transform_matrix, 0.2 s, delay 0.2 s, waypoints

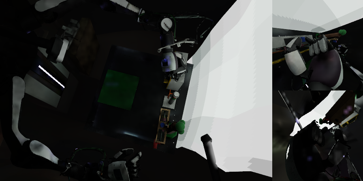R 529 -290 184, 34 87 -35, -76 3 -65, 27, tips 19 99 73, 20 46 77, 16 74 8, 35 72 0, 51 73 -14. L 650 147 181, 45 5 -89, 10 -100 0, 15, tips 32 -89 67, 30 -46 68, 21 -72 11, 36 -69 -3, 50 -67 -14. Camera 531 -268 1162, -7 25 -97, 97 26 0
right matrix: 0.560 -0.757 0.338 0.529 -0.488 0.028 0.872 -0.290 -0.670 -0.653 -0.354 0.184; gripper: 0.027; thumb: 0.019 0.099 0.073; index: 0.020 0.046 0.077; middle: 0.016 0.074 0.008; ring: 0.035 0.072 0.000; little: 0.051 0.073 -0.014
left matrix: 0.889 0.099 0.447 0.650 0.086 -0.995 0.049 0.147 0.450 -0.005 -0.893 0.181; gripper: 0.015; thumb: 0.032 -0.089 0.067; index: 0.030 -0.046 0.068; middle: 0.021 -0.072 0.011; ring: 0.036 -0.069 -0.003; little: 0.050 -0.067 -0.014

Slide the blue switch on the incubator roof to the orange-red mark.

right matrix: 0.555 -0.759 0.339 0.529 -0.493 0.027 0.869 -0.290 -0.669 -0.650 -0.360 0.184; gripper: 0.032; thumb: 0.019 0.098 0.073; little: 0.052 0.073 -0.014
left matrix: 0.889 0.087 0.450 0.648 0.079 -0.996 0.038 0.147 0.452 0.002 -0.892 0.186; gripper: 0.030; thumb: 0.032 -0.093 0.068; index: 0.030 -0.043 0.069
